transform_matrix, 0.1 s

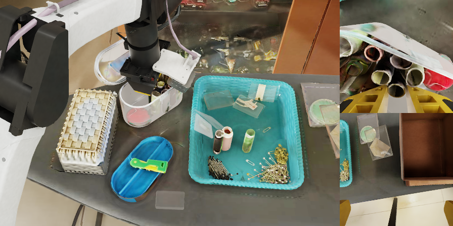R 275 -352 304, 47 1 -88, -1 -100 -1, 94. L 434 147 65, 7 -5 -100, -98 19 -8, 16. Camera -124 -1 709, 60 12 -79, 18 -98 0
right matrix: 0.880 -0.008 0.475 0.275 -0.012 -1.000 0.006 -0.352 0.475 -0.011 -0.880 0.304; gripper: 0.094
left matrix: -0.192 -0.979 0.070 0.434 -0.981 0.189 -0.046 0.147 0.032 -0.078 -0.996 0.065; gripper: 0.016

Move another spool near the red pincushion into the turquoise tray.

right matrix: 0.880 -0.009 0.476 0.275 -0.013 -1.000 0.006 -0.352 0.476 -0.011 -0.880 0.305
left matrix: -0.191 -0.980 0.062 0.435 -0.981 0.189 -0.045 0.148 0.033 -0.069 -0.997 0.071; gripper: 0.011
